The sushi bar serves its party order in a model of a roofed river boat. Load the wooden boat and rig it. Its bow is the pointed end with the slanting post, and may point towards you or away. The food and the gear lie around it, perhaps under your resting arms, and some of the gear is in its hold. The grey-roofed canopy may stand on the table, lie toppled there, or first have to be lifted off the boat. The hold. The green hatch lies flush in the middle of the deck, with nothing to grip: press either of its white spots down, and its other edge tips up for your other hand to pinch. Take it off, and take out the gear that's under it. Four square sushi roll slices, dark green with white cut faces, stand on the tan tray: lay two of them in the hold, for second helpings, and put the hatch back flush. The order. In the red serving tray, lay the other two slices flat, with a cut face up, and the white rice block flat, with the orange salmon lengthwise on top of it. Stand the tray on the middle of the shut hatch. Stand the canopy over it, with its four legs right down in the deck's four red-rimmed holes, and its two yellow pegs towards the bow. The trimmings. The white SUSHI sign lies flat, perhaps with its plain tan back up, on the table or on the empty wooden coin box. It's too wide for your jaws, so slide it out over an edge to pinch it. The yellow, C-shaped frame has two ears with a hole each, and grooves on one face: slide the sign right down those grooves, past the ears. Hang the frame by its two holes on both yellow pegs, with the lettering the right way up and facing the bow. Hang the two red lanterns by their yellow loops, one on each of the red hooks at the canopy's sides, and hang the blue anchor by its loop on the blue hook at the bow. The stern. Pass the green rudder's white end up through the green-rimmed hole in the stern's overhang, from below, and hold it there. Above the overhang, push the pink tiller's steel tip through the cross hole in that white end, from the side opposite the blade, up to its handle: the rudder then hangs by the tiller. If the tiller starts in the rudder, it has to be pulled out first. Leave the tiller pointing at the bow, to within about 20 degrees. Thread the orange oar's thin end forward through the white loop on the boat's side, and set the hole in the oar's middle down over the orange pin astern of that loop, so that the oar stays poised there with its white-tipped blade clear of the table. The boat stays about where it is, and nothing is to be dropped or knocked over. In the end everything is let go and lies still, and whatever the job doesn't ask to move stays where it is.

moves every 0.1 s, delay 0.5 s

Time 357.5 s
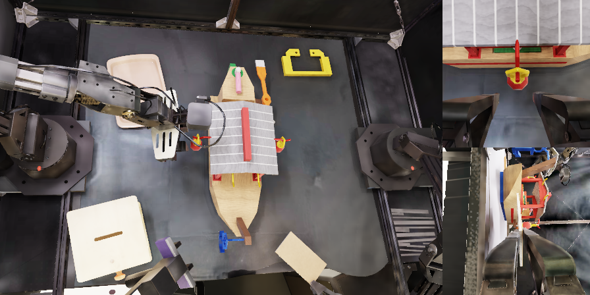C569 R588703238425500567498400497003 L510686319554584503497498600038

R494484501497501503497
R494483501497501503497
R494484501497501503497
R494484501497501503497
R493483501497501503497
R494483501497501503497
R493483501497502503497
R494483501497501503497
R494484501497501502497
R493484501497501503497
R493483501497501503497
R493484502497502503497
R494484501497501503497
R486465502498502498497 L489485499497501504500
R479447504498502493497 L479469496495503508500
R475437506497502492497 L483465494492505509500
R476439509498502493497 L491472493490506509500
R480447510498501495497 L497481494490506508500
R481449512498500494497 L501481492489508506495
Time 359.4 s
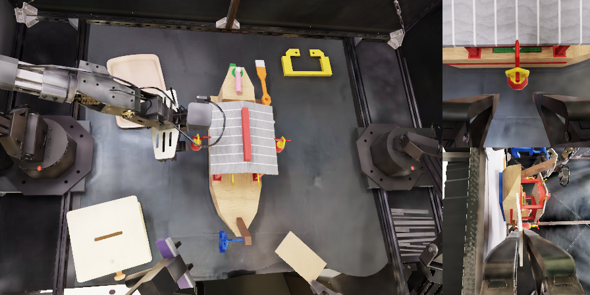C569 R588702238425500566497400496003 L510686319553585502498499600038

R480448513498500494497 L502481490488509505495
R480449514498500495497 L503481490489509504500
R475447520499499493497 L505477489487511502500
R471444525501498490497 L506473487485513500500
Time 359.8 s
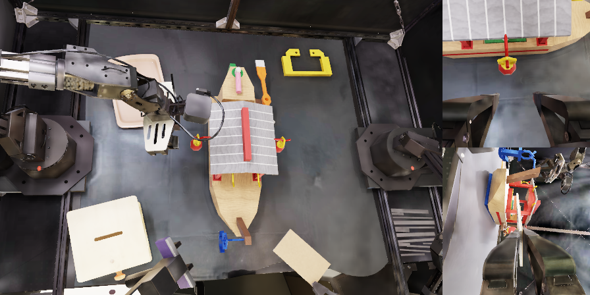C569 R583688239426508567484401494003 L505677317543590491505508600038

R463443532502496488497 L506468487483515498500
R460447536502494487497 L507464487483515496500
R460457536503493488497 L507466489485514495495
R463464535503493490497 L506467491486513494495
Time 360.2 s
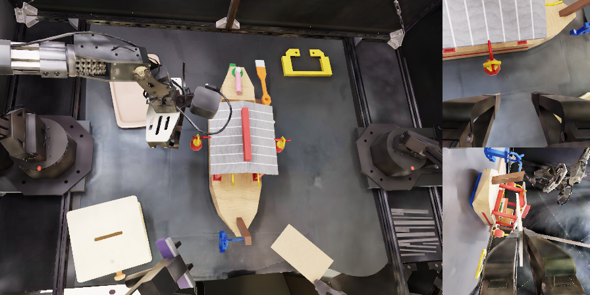C569 R578676241426515566473404491003 L505671313536590474516521596033

R470472529502494493497 L505473493489511494500
R470475530503493493497 L503483496493506496500
R468478531504492492497 L502491498497503498500
R472480529503494494497 L501495499
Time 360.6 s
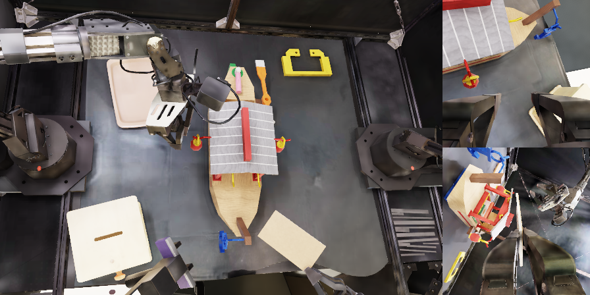C569 R567663248425525561456412482003 L507661309532582453533537587033

R471483531503493494497 L501496500
R470484533504491492497 L501496500
R475485529503493494497 L501496500
R474488531503492495497 L501496500
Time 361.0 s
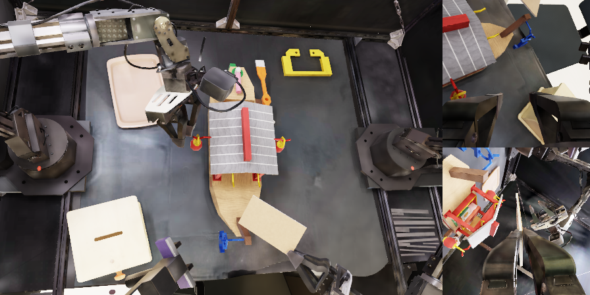C569 R557658255423531555447420471003 L508654307530575442544543579029

R472492531505489493497 L502497500
R477491527504491495497 L501497500
R476492533504492496497 L501498500
R475495533505489494497 L501498500
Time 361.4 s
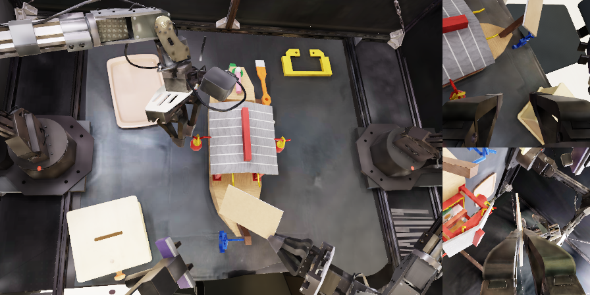C569 R547658262421537549442430459003 L508654307530575441545543578029

R480493527503491496497 L501498500
R482492530503492497497
R484494528504491497497 L501498500
R484493526504491498497 L501498499
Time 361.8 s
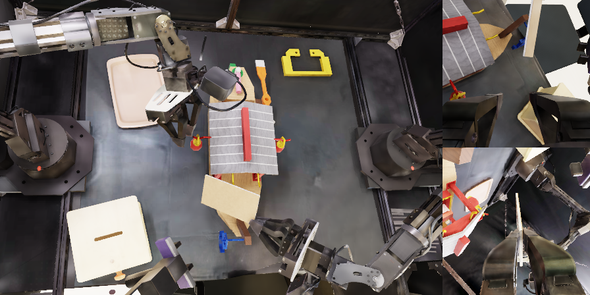C569 R539659269420543541441439447003 L508653307530575441545543578029

R488492523502495499497 L501498500
R491491521502496500497
R493490519502495500497
R493490520502495501497
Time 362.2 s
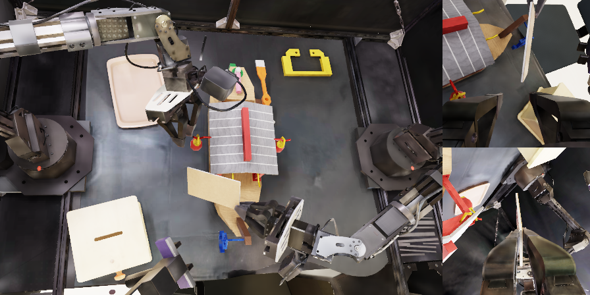C569 R533662276418547533444448436003 L508653307530575441545543578029

R493489519501497501497
R493489518502497501497
R494488516502497501497
R494489517501498501497
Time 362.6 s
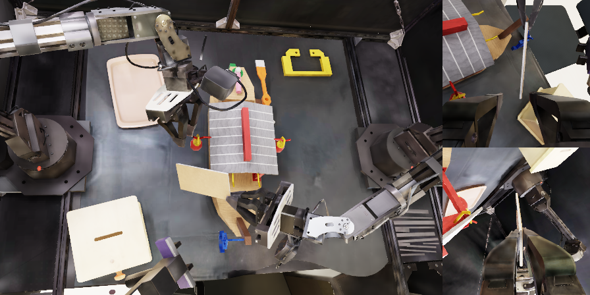C569 R529664281418550528448453429003 L509653307530575441546543578029

R494489517501498501497
R496489515
R498488512
R498487510
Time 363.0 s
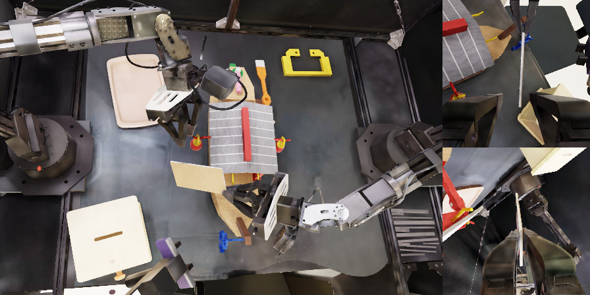C569 R527665284417551524451456424003 L509653307530575441546543578029

R498488509
R498488510
R498488509
R498487509500501503497
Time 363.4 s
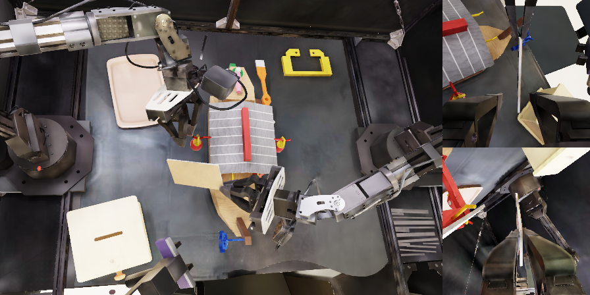C569 R526666286417552521454458422003 L509653307530575441546543578029

R498487511500502503497
R498486509500501503497
R499487509
R498486509499501503497
R498487510499502503497
R498487510499502502497
R498487510500502502497
R498487509500502503497
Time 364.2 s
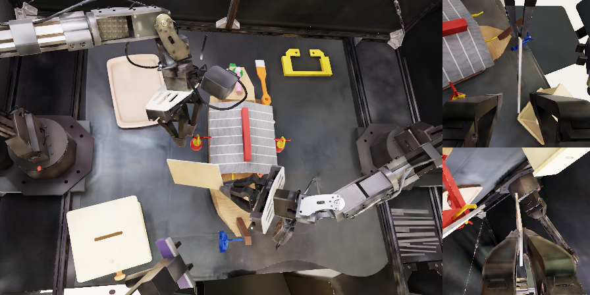C569 R526666286417552521454458422003 L509653307530575441546543578029

R497486510500502503497
R497486509500501503497
R497486509499501503497
R497487509500501503497
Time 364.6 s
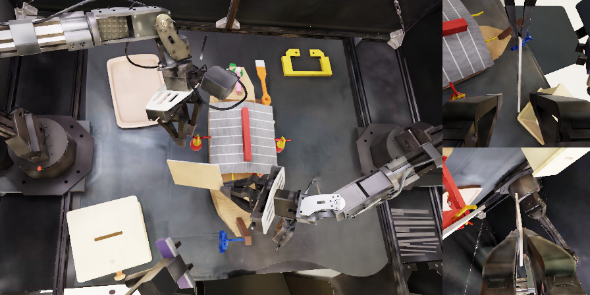C569 R526666286417552521454458422003 L509653307530575441546543578029

R497486510500502503497
R498486510500502503497
R498487510499502503497
R498487509499501503497
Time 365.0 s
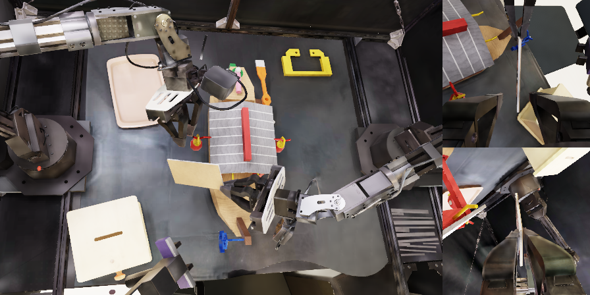C569 R526666286417552521454458422003 L509653307530575441546543578029

R498487510500502503497
R498486510500502503497
R498487510500502502497
R498487509499502502497
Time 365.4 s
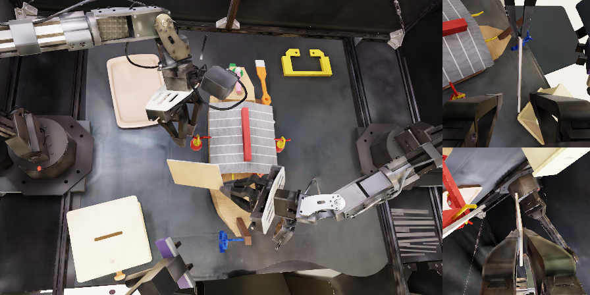C569 R526666286417552521454458422003 L509653307530575441546543578029

R498486509499502503497
R497485510500502503497
R497485508500501503497
R497485509500501503497 L501510490500500498500
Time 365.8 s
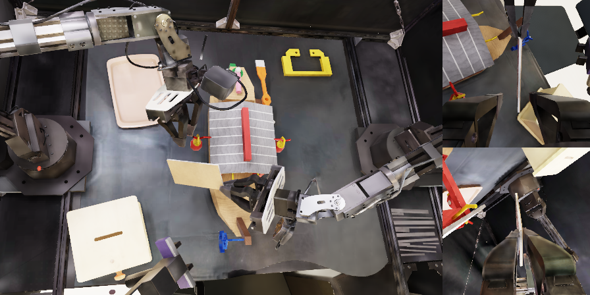C569 R526666286417552521454458422003 L509653307530575441546543578029

R497486509500501503497 L502518481
R497486509500501503497 L500517480500500498500
R497486509500502503497 L500516480
R497486509500502503497 L501515484
R497486509500501503497 L502514485
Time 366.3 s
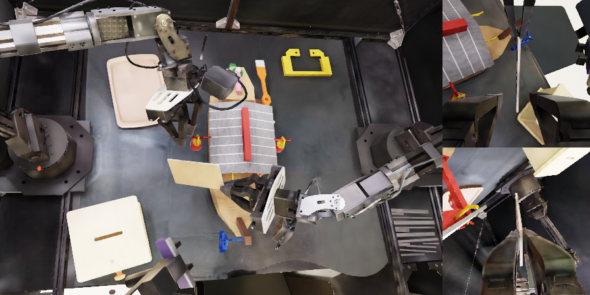C569 R526666286417552521454458422003 L509653307531575441546543578029

R497486508499501503497 L501511488
R497487509499501503497 L500512489
R497486509500502503497 L500511490
R498487509500502503497 L500511490
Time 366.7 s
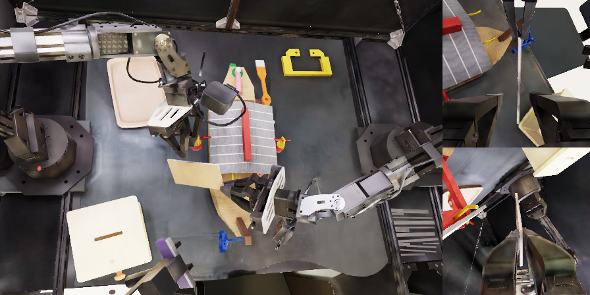C569 R526666286417552521454458422003 L510659302533574442546541579029

R498487510500502503497 L500510491
R498487509499502502497 L499508492
R497487509 L498506494
R497486509500501503497 L497505495
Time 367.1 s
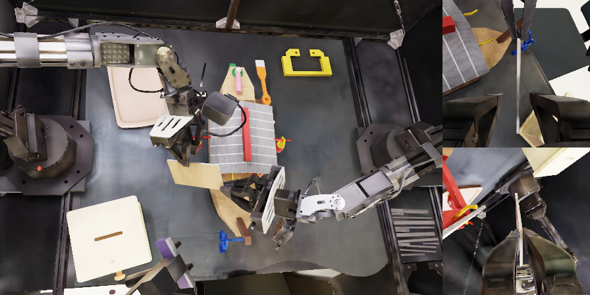C569 R526666286417552521454458422003 L512662299534574442546541579029

R497485508500501503497 L499502497499501500500
R497486508500501503497 L500499498
R497485509500501503497
R497485509500501503497
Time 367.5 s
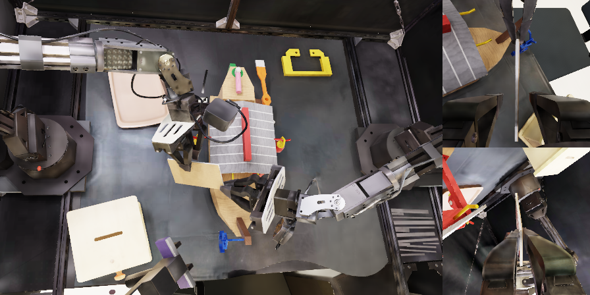C569 R526666286417552521453458422003 L513664297534574442546541579029

R497485509500501503497 L500499498500500500471
R497485510500502503497 L500499498500500499471
R497486509499502503497 L501499499500500500485
R497486509500502503497
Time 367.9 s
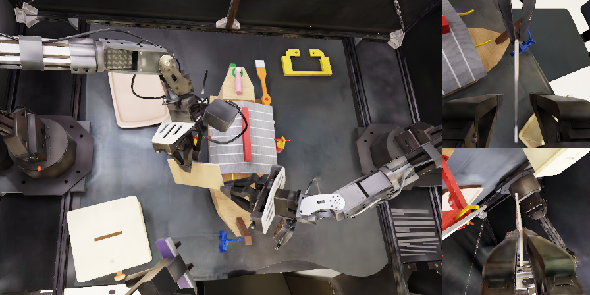C569 R526666286417552521454458422003 L513664297534574441546541578029

R497485508500501503497
R497486508500501503497
R497486508500501503497
R497486509500502503497
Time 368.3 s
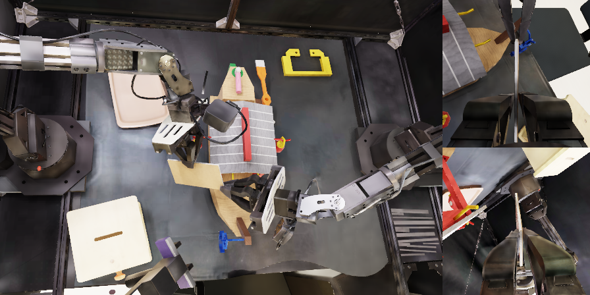C569 R526666286417552521454458422003 L513664297534574441546541578003

R497485508499501503497
R497485509499501503497
R497486509500502503497
R497485509500502503497
R497486510500502503497
R497486509500501503497
R496486508499501503497
R497486509500502503497
R497487509500502503497
R497486509500502503497
R496486508500501503497
R497486509500502503497
R497486509499501503523
R496485508499501503523
R497485509500502503517
R497485510500502503500
R497486509500502503500
R496485509499501503500
R496485508499501503500
R505480505499501503505
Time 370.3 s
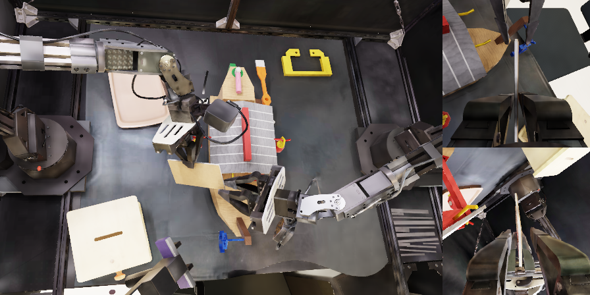C569 R526666286417552521454458422023 L513664297534574441546541579003

R515476503500502503505
R521472501500502503507
R524473496500500503505
R519477513496507502505 L497498499499496506498
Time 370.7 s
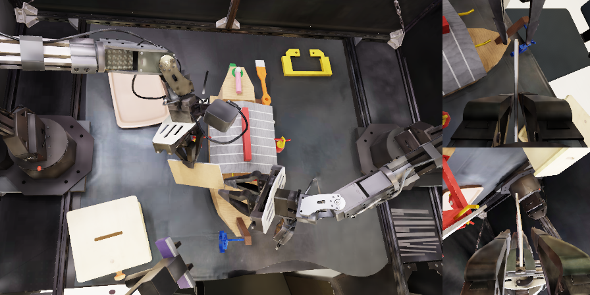C569 R526666286417552521454458422025 L513664297534574441546541579003

R513480532492513502500 L495494497498491512498
R506485533493513502500 L496495498498493510498
R506487540492516502500 L496494498499492511498
R508487543490518501500 L496493499499489514498
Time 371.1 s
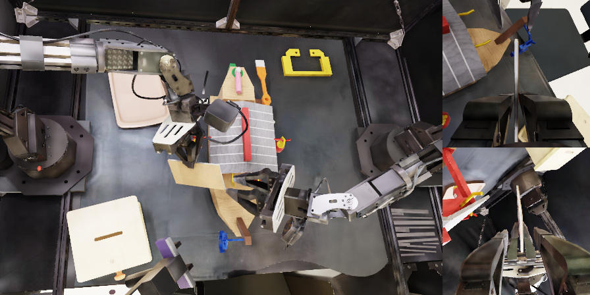C569 R531661286417551522453457423032 L513664297534574441546541579003

R506488535493514502500 L497495499499492510498
R508486537492515502500 L496495499500492511498
R510486540490518503500 L496494500500489514498
R513488546488521502505 L495492499500486516498
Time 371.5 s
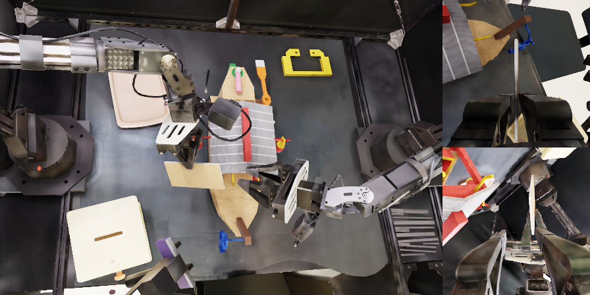C569 R536658291420553527445453431035 L512662296531575442534549580003

R513490549488522502505 L494492500500486516498
R513492545488522503505 L495492501501485515498
R513492543488522503500 L495492502502484515498
R514493541488522503500 L495492501502484515498
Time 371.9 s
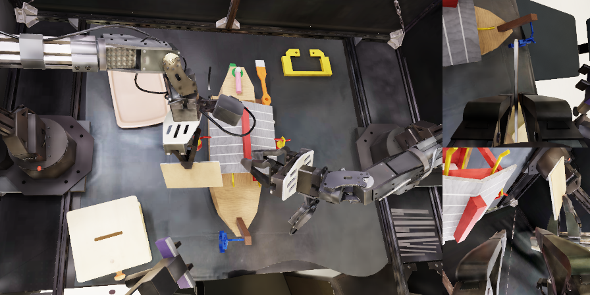C569 R538657302426557535434448446035 L510660295526578443515555582003

R514493541488523503500 L495492502502484515498
R513493538488522504500 L495493502503484515498
R512494537488522504500 L496492503503484514498
R512495536488522505500 L496492503504483513498
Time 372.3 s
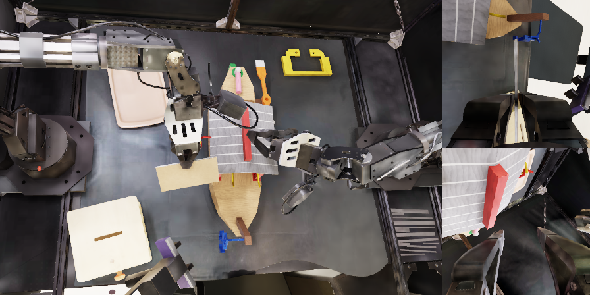C569 R543657315436563544423443471040 L508657295521582446488557581003

R512496535489522505500 L496492504504482513498
R512497533489523505500 L496492504504482513498
R511498532489523504500 L496492504504482513498
R511500532489522504505 L497492505505482512498
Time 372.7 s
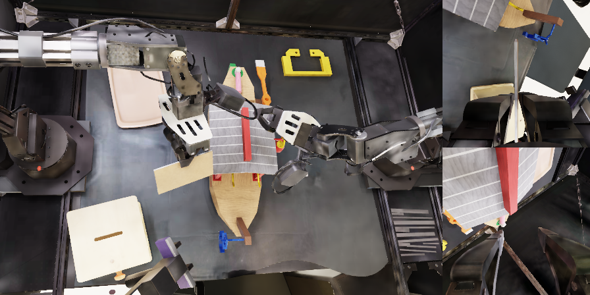C569 R548659327449570550419441499041 L506653295516586451460551576003

R510504532490522504505 L497493505505482511498
R506501523494515503500 L498495504504489507498
R504501520494514503500 L498496504504490506498
R504501518494514503500 L498496504504489507498
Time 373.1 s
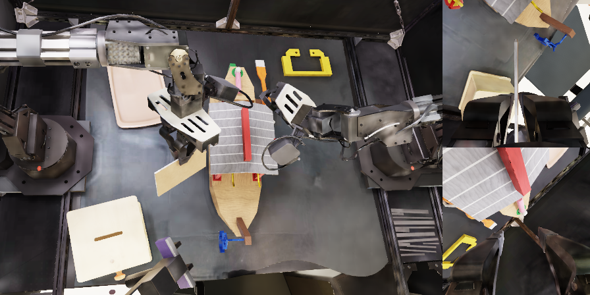C569 R552662337461576552424442527041 L505650295511589456436541565003

R504501521494515503500 L498496504504488507498
R502498517497511502500 L498498504503492504498
R501498515497509502500 L498498503503494503498
R501498513497508502500 L499498504503493503498
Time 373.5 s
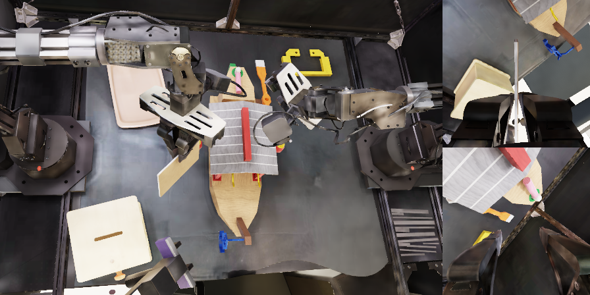C569 R556664344471581551432445549045 L504647296508591460420530552003

R501498515497509503500 L499497503503493503498
R502499515498509503500 L499498504503493503498
R501498515498509503500 L499498504503494503498
R501499514497509502500 L499499504503494503498
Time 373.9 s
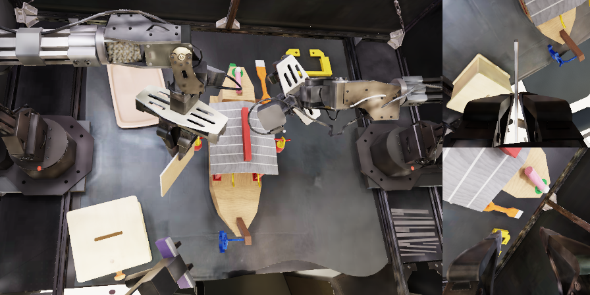C569 R558666348477584549440448560045 L503646296506593463413523543003

R500498512498507502500 L499499504503495503498
R499496510499505502500 L499500503502497501498
R498494508500503502500 L500501503
R497494507 L500502502
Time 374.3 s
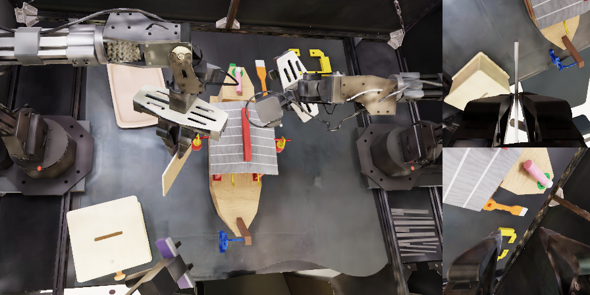C569 R559668351480585548445450567045 L503645296506593465409519536003

R498494508501502502500 L500502502
R498494508501502502500 L500502502
R498494508501502503500 L499502503
R498494508501502502500 L499502503
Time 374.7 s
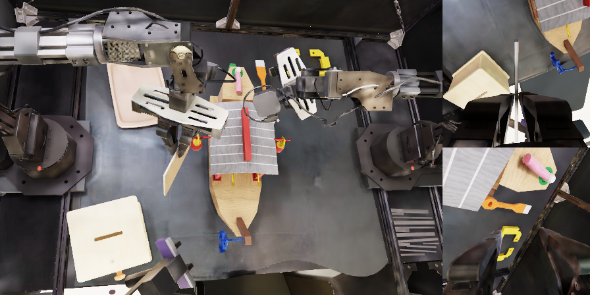C569 R560669352483587547449451571045 L503644297505594466407517532003

R499494507 L499501502
R499494507 L499501502
R498494507 L499501502
R499494507 L500501502
R499494507 L498501501
R498494507 L499501502
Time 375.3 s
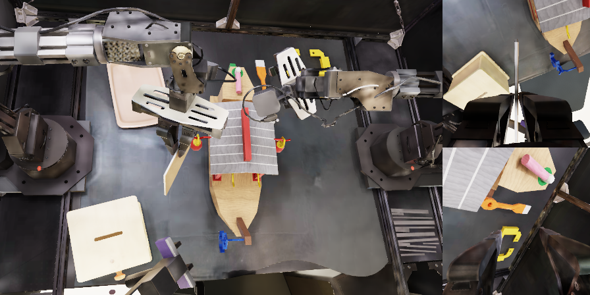C569 R559668352482586547449451571045 L503644297506594467407517532003

R502499515497509503500 L498498503503492504498
R506505522494517504500 L497495505504485507498
R508508529493523504500 L497492505505481508498
R509509530492524503500 L497492506506480508498
R509508528492523503500 L497492506506479508498
R509509528492523504500 L497492507506479507498
R509509528493524504500 L497491507506479506498
R509509527493524504500 L497492507507479506498
R509507526493523503500 L497491507507479506498
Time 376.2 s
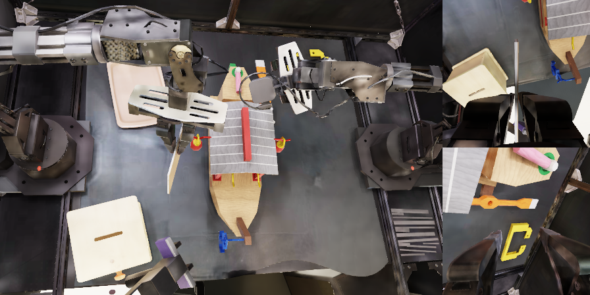C569 R562672357489589544464456582045 L502642297504596471401508515003

R509508526493523503500 L497491507507479506498
R510507526494523503500 L498492508506478505498
R510507525494524504500 L498492508506478505498
R510507524494524504500 L497491508506478504498
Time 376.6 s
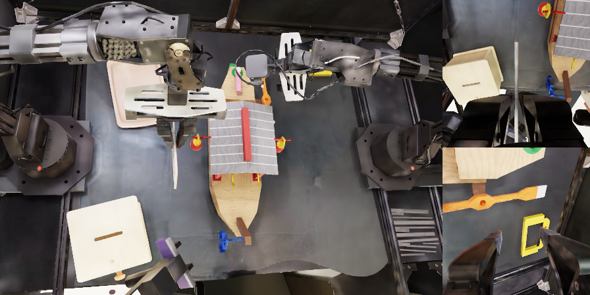C569 R565677364499593536488464593045 L501639299502597477401499488003

R511507525494524503500 L497490508506478504498
R511507525494523503500 L496491508507478504498
R511507525494523503500 L497492508507478504498
R511506525494524503500 L496491508507478503498
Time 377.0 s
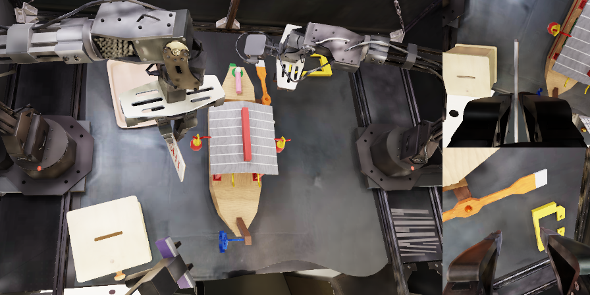C569 R569682370506596527514473595045 L500635300501599483408494462003

R511506524494524503500 L496491508506478502498
R512505524495524503500 L496491508506477502498
R512505523495524503500 L496491508506477502498
R512504523495523503500 L496490508506477501498
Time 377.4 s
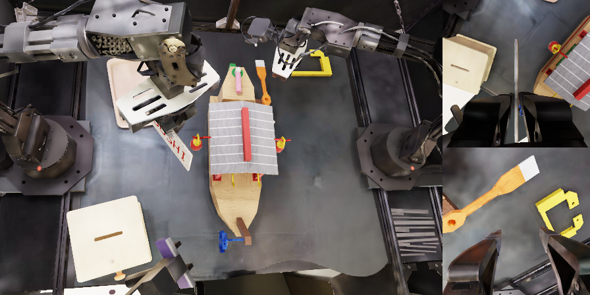C569 R573687376511598516540481590045 L499632302500599489422493438003

R513505524494523502500 L496491508506477502498
R512505524494524502500 L497494505504486501498
R513504524494524502500 L498498503503494501498
R513503524495524502500 L499501502
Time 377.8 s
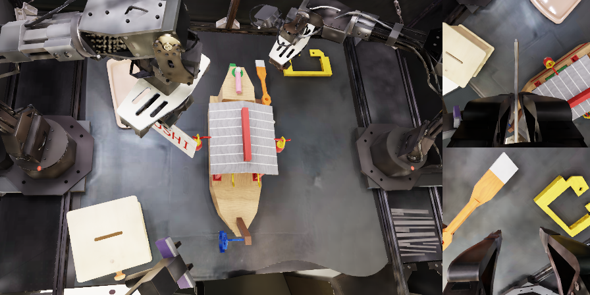C569 R577691382513599505563488577045 L498628304499600495443495418003

R513503523495523502500 L499501502
R513503523495522502500 L499501502
R512501521496519502500 L499501502
R510500518497516502500 L499502503
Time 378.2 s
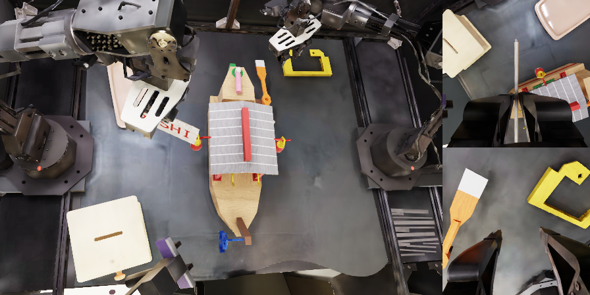C569 R581695387513599493582493557045 L497625305499600499462499407003

R506497514499510502500 L499502502
R505497513499508502500 L499501503
R506496513499509502500 L499501503
R507497515499510501500 L499502502
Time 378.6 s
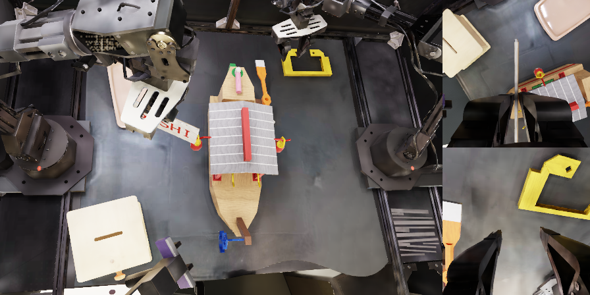C569 R585698392510598482594496535045 L497625305499600500463499407003

R507497515499510501500 L499501502
R507497515499510501500 L500501502
R506496513500508502500 L499502503
R505495512501505502500 L500501503
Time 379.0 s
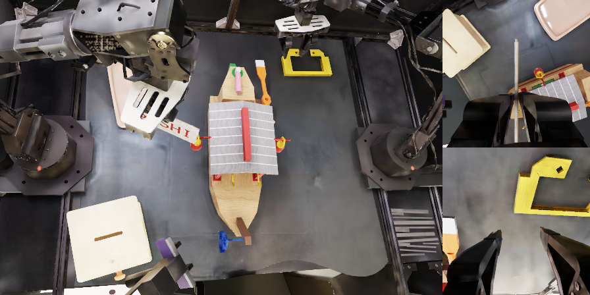C569 R587699394508597477597498523045 L497625305499600500463500407003

R503494510502503502500 L499501502
R502495509502502501500 L499501502
R502494509502502501500 L499501503
R501494508 L500501502
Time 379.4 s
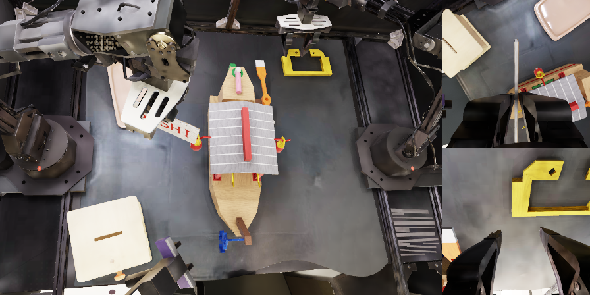C569 R588700396506596474599498514045 L497625305499600500463500407003

R502494508 L499501502
R502494509 L499501502
R501494508 L499501502
R502495508 L499501503
R502494508 L499501503
R502494508
R502494508502502501500
R502494508
R503508509502502502500
R504518509502502502500
